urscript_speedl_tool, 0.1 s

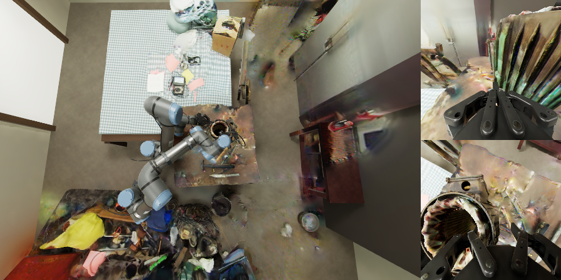R 117 1213 192, 12 97 20, 51 11 -86, 75. L 19 1309 354, 92 38 1, 1 1 -100, 0. Camera 1391, 0 99 15, 100 0 0

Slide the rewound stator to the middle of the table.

speedl(in_tool([0.001, 0.010, 0.000, 0.00, 0.04, 0.03]), a=5) # right
rq_move(38) # right
speedl(in_tool([0.003, 0.015, 0.003, 0.00, 0.00, 0.00]), a=5) # left
rq_move(255) # left
